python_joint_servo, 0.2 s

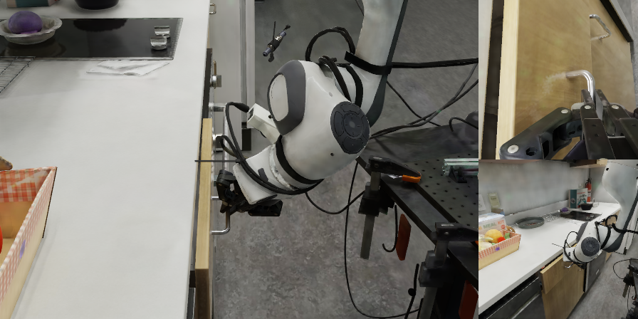R joints -9 30 5 -132 -101 142 26, 525 -117 88, 32 -60 -73, -80 24 -55, 9. Camera 774 715 713, -26 -81 -52, -95 31 0
arm.servo_j([-0.149, 0.522, 0.091, -2.298, -1.768, 2.470, 0.455])
arm.gripper.move(0.009)

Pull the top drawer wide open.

arm.servo_j([-0.133, 0.462, 0.102, -2.417, -1.799, 2.456, 0.533])
arm.gripper.move(0.000)
